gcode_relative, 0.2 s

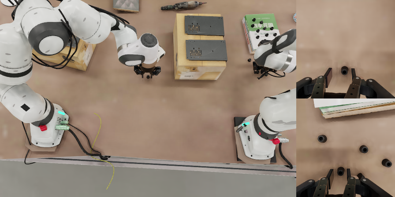R 326 -576 21, 0 0 -100, 2 -100 0, 32. L 264 44 22, 0 1 -100, 2 -100 -1, 45. Camera -278 22 1205, 33 1 -94, 5 -100 1

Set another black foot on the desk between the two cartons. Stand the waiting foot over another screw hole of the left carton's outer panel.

T1 G91 G1 X0.0 Y0.0 Z0.0 A0.0 B0.0 C0.0 S33.1
T2 G91 G1 X-0.5 Y-0.3 Z-0.1 A0.0 B0.0 C0.0 S44.1
